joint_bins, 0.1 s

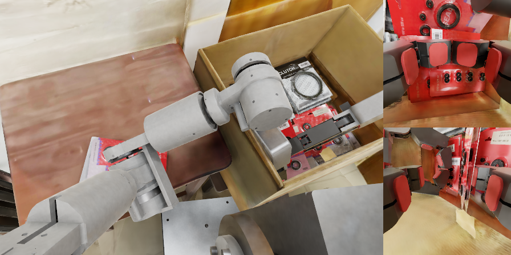R joints -9 39 136 97 -24 35 -30, 254 -119 -61, -21 72 -66, 18 -64 -75, 106. L joints -116 -109 159 -98 -33 103 -16, 238 -61 -140, -15 -37 -92, -94 -24 25, 0. Camera 72 266 622, 36 -14 -92, -11 -99 11

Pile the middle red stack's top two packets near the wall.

128 128 128 129 128 127 128 254 128 128 128 128 128 128 128 0
